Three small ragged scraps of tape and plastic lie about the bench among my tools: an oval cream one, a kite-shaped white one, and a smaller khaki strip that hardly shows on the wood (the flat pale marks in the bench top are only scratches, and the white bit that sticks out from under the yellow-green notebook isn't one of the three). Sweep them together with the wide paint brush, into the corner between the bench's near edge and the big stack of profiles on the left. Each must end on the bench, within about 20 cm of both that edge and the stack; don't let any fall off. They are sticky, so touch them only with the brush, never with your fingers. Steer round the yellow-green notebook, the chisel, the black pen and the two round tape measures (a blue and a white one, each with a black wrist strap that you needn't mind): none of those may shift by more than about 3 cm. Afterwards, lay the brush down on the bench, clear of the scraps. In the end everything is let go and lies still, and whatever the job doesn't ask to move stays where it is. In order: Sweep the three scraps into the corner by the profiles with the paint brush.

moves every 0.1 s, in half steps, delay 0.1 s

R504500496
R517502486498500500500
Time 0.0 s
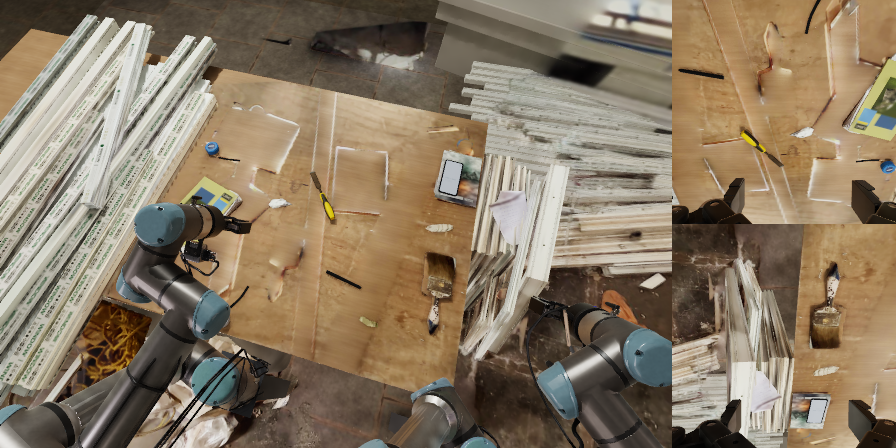C565 R624709297512588547403500525088 L427708352512588546404499527087

R535504470496500500500
R557506450492500501500
R577508430492500501500
R593506408490500501500
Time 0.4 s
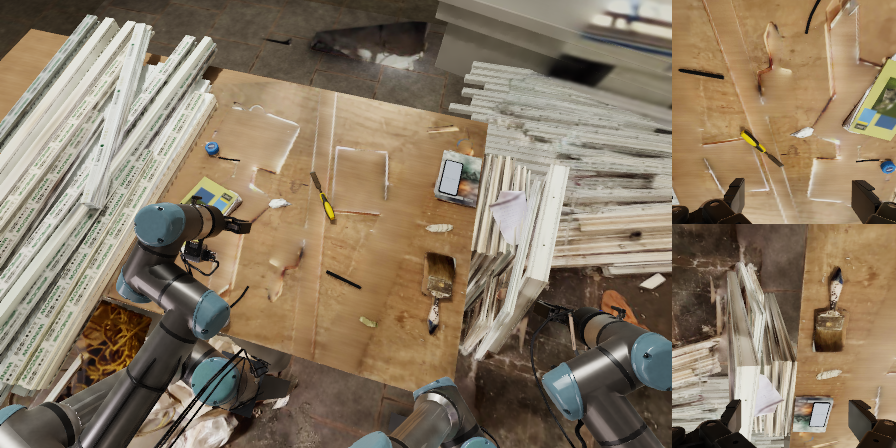C565 R628710294511589545403500525088 L427708352512588546404499527087

R603508389490498501500
R606506371492498503500
R602504359494498503500
R595500350
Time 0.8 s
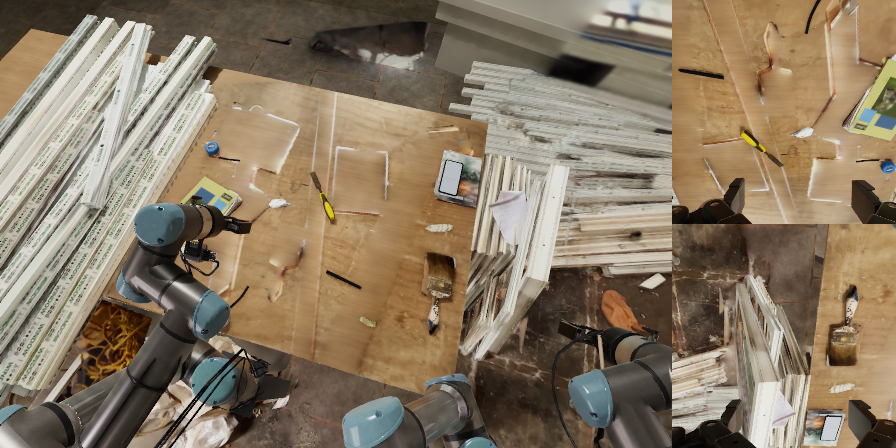C565 R639711282511590541403500524088 L427708352512588546404499527087

R585498347500500502500
R573494348504500502500
R562490353508500501500
R549488364510500499500
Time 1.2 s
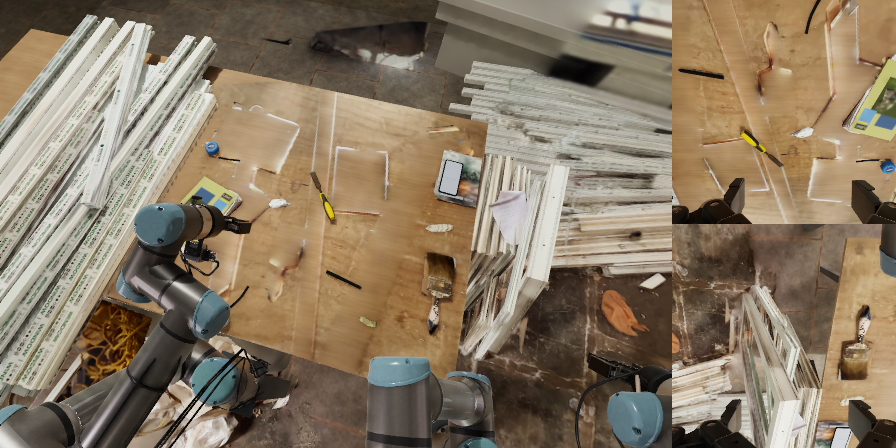C565 R650711264509591541403499524088 L427708352512588546404499527087

R538486378512500497500
R530486395510502495500
R522486415510502495500
R514490438508502495500
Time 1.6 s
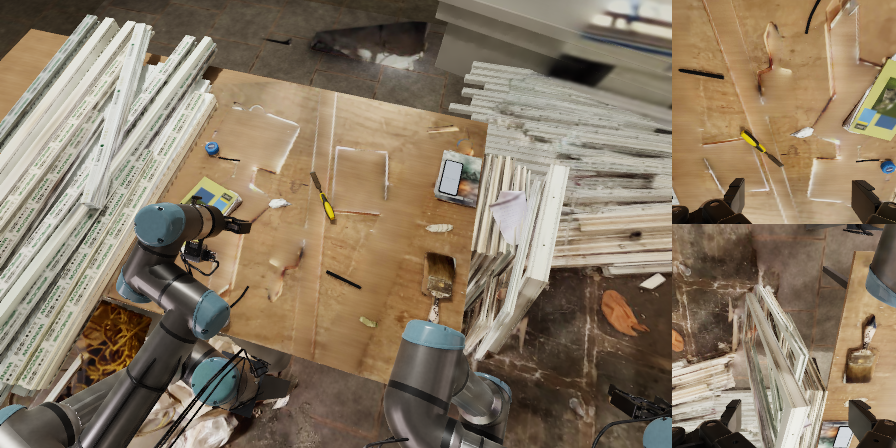C565 R655710249510589544403499524088 L427708352512588546404499527087

R508492461
R506494477
R503496490
R502496496
